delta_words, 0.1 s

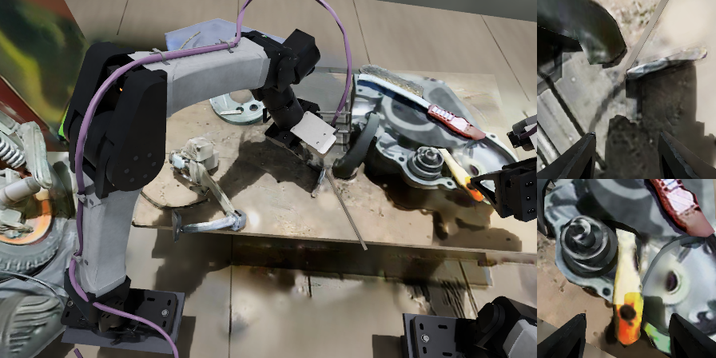R 340 445 235, -22 75 62, 95 1 32, 53. L 57 548 371, 40 91 -12, -64 18 -75, 39. Camera 618, -4 88 47, 100 4 0

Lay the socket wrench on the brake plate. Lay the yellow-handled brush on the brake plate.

R right 0 tipaway 0 open 1 L right 1 down 3 tipaway 0 open 1
